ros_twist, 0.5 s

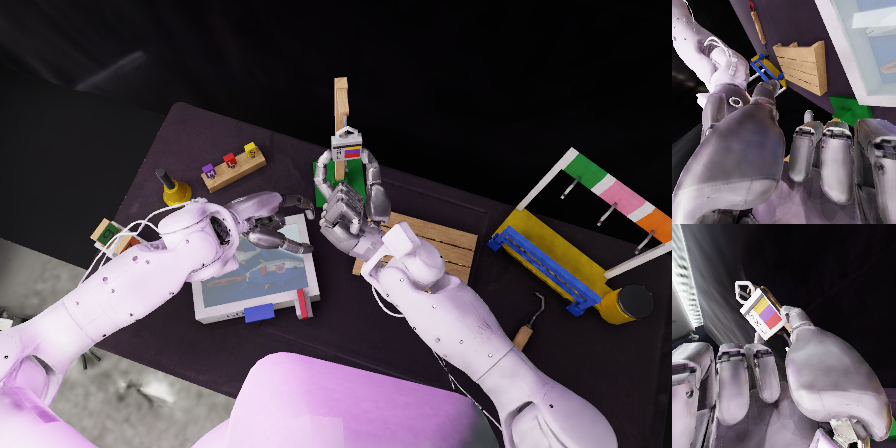R 537 115 313, 71 24 67, 34 -94 -2, 45, tips -55 -67 198, -52 -123 198, -27 -77 97, -7 -80 91, 11 -88 81. L 444 166 157, -2 -75 -66, 91 26 -33, 63, tips -57 59 196, -55 132 197, -27 77 97, -6 80 92, 12 87 83. Camera 179 28 1032, 32 10 -94, 28 -96 0

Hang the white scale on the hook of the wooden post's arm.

right_twist: {linear: {x: 0.005, y: 0.003, z: -0.009}, angular: {x: 0.00, y: 0.00, z: 0.00}}
right_gripper: {position: 0.000}
right_thumb: {thumb_x: 0.000, thumb_y: 0.000, thumb_z: 0.000}
right_index: {index_x: 0.000, index_y: 0.000, index_z: 0.000}
right_middle: {middle_x: 0.000, middle_y: 0.000, middle_z: 0.000}
right_ring: {ring_x: 0.000, ring_y: 0.000, ring_z: 0.000}
right_little: {little_x: 0.000, little_y: 0.000, little_z: 0.000}
left_twist: {linear: {x: 0.000, y: 0.000, z: 0.000}, angular: {x: 0.00, y: 0.00, z: 0.00}}
left_gripper: {position: 0.066}
left_thumb: {thumb_x: 0.000, thumb_y: 0.000, thumb_z: 0.000}
left_index: {index_x: 0.000, index_y: 0.000, index_z: 0.000}
left_middle: {middle_x: 0.000, middle_y: 0.000, middle_z: 0.000}
left_ring: {ring_x: 0.000, ring_y: 0.000, ring_z: 0.000}
left_little: {little_x: 0.000, little_y: 0.000, little_z: 0.000}
